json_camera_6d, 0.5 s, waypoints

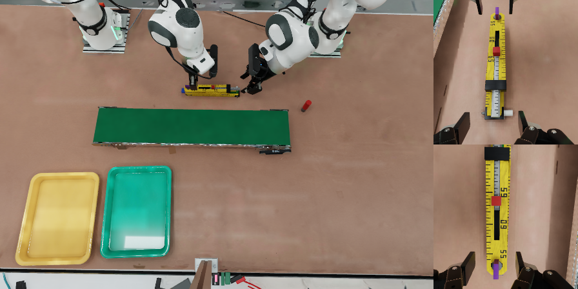R -92 -261 1087, -1 32 95, 0 95 -32, 56. L 112 -256 1105, -58 25 77, 1 -95 31, 66. Camera 1036, 1 -32 -95
{"right": {"position": [-0.092, -0.261, 1.087], "rotation": [1.000, 0.006, 0.004, -0.004, 0.949, -0.315], "gripper": 0.056}, "left": {"position": [0.112, -0.256, 1.105], "rotation": [-0.814, -0.187, -0.550, 0.006, -0.949, 0.314], "gripper": 0.066}}

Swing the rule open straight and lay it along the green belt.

{"right": {"position": [-0.094, -0.259, 1.096], "rotation": [1.000, 0.007, 0.006, -0.004, 0.949, -0.314], "gripper": 0.056}, "left": {"position": [0.104, -0.251, 1.115], "rotation": [-0.814, -0.186, -0.551, 0.005, -0.949, 0.314], "gripper": 0.066}}
